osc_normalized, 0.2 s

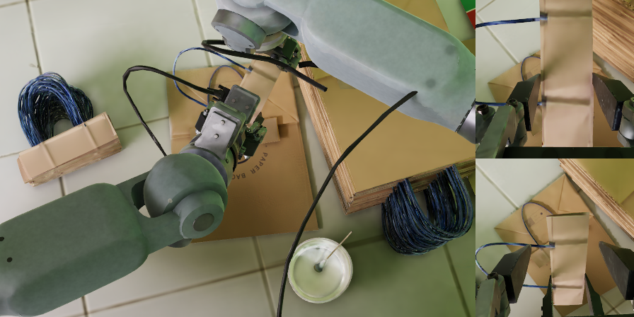R 538 -51 251, 16 -5 -99, -48 -88 -3, 65. L 481 -23 190, 62 -26 -74, -47 -88 -8, 47. Camera 121 1 1194, 27 -1 -96, -4 -100 0

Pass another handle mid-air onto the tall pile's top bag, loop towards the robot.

[-0.003, 0.005, -0.004, -0.002, -0.002, -0.005, -0.29, 0.005, 0.001, 0.005, 0.003, 0.000, -0.003, 0.17]
